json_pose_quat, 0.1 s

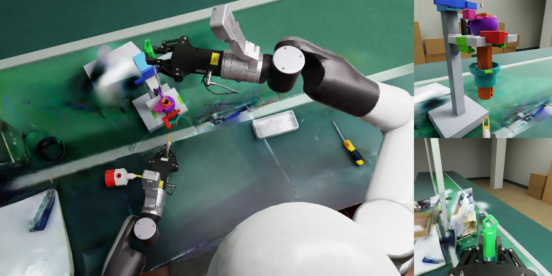R 517 -49 496, 65 76 -3, 76 -65 1, 18. L 464 2 95, 74 -64 -18, -65 -76 0, 11. Camera 153 50 1059, 28 -17 -95, -52 -86 0
{"right": {"position": [0.517, -0.049, 0.496], "rotation": [0.289, -0.650, -0.305, -0.633], "gripper": 0.018}, "left": {"position": [0.464, 0.002, 0.095], "rotation": [0.224, 0.720, -0.267, 0.600], "gripper": 0.011}}

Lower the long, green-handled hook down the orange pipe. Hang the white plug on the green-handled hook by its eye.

{"right": {"position": [0.518, -0.052, 0.490], "rotation": [0.289, -0.652, -0.304, -0.632], "gripper": 0.000}, "left": {"gripper": 0.000}}
